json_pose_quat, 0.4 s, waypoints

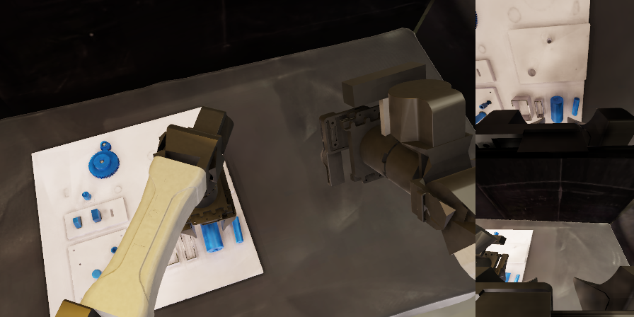R 339 -252 223, 75 0 -66, -1 -100 0, 74. L 341 -20 64, 5 1 -100, -7 -100 -1, 48. Camera 139 -5 766, 41 -14 -90, -33 -94 0
{"right": {"position": [0.339, -0.252, 0.223], "rotation": [0.001, 0.911, -0.003, 0.413], "gripper": 0.074}, "left": {"position": [0.341, -0.020, 0.064], "rotation": [0.005, -0.999, 0.037, -0.023], "gripper": 0.048}}

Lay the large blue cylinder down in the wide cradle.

{"right": {"rotation": [0.000, 0.911, -0.003, 0.412]}, "left": {"position": [0.340, -0.021, 0.034], "rotation": [0.008, -0.999, 0.033, -0.017], "gripper": 0.047}}
